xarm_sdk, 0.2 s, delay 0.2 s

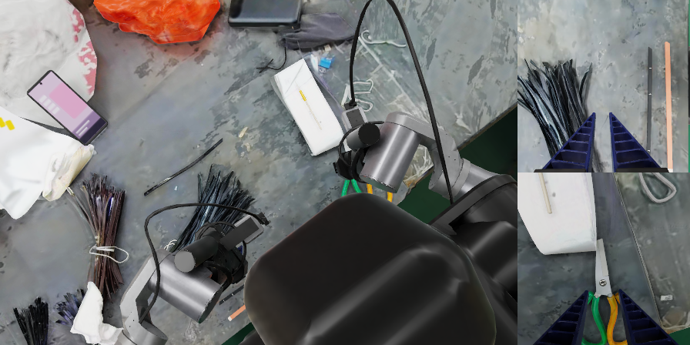R 190 -278 35, 17 -5 -98, -32 -95 0, 42. L 210 27 60, 3 -42 -90, -100 -1 -3, 20. Camera 145 20 1173, 14 -10 -99, -60 -80 0
right.set_servo_cartesian([190.0, -278.4, 35.4, -179.8, -10.3, -18.7])
right.set_gripper_position(343)
left.set_servo_cartesian([210.1, 27.1, 59.6, -178.0, -25.1, -90.3])
left.set_gripper_position(165)

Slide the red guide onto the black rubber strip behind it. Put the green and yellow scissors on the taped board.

right.set_servo_cartesian([189.7, -278.4, 33.5, -179.9, -10.2, -18.6])
right.set_gripper_position(350)
left.set_servo_cartesian([158.9, 28.7, 57.5, -179.3, -26.4, -89.4])
left.set_gripper_position(173)
